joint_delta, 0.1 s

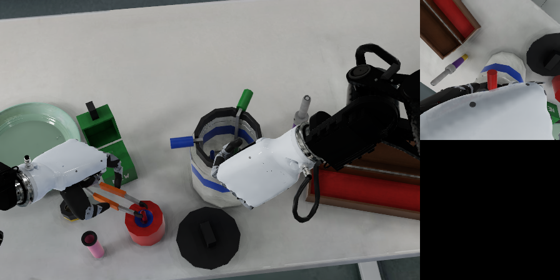R joints 109 -12 -40 72 -137 -36 24, 411 -38 164, 39 -13 -91, -52 79 -33, 36, tips -27 114 187, -32 173 207, -38 125 157, -59 130 148, -79 136 140. L joints -41 42 -29 -74 103 -13 -19, 410 195 99, -25 -47 -85, 87 -49 1, 29, tips 10 116 196, 12 178 203, 23 127 151, 45 133 145, 66 138 140. Camera 82 64 888, 47 -4 -88, -8 -100 0

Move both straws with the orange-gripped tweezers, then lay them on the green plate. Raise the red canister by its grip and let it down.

R509496502506504502503506t500501500i500500500 L500500500500500500500506t500500500i500499500
